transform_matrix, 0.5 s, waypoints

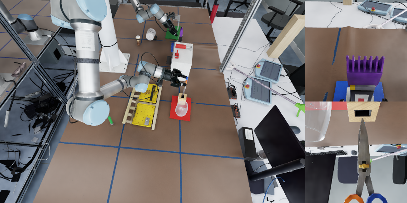R 598 -406 243, 96 -8 -26, 9 100 1, 66. L 557 287 157, 71 0 -70, 1 -100 2, 59. Camera 422 -1125 1014, -3 57 -82, 100 8 1
right matrix: -0.262 0.087 0.961 0.598 0.029 0.996 -0.082 -0.406 -0.965 0.006 -0.263 0.243; gripper: 0.066
left matrix: 0.704 0.009 0.710 0.557 0.017 -1.000 -0.005 0.287 0.710 0.016 -0.704 0.157; gripper: 0.059

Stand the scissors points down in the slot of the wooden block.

right matrix: -0.253 0.088 0.964 0.599 0.025 0.996 -0.084 -0.407 -0.967 0.003 -0.254 0.238; gripper: 0.026
left matrix: 0.704 0.009 0.710 0.557 0.017 -1.000 -0.005 0.286 0.710 0.016 -0.704 0.157
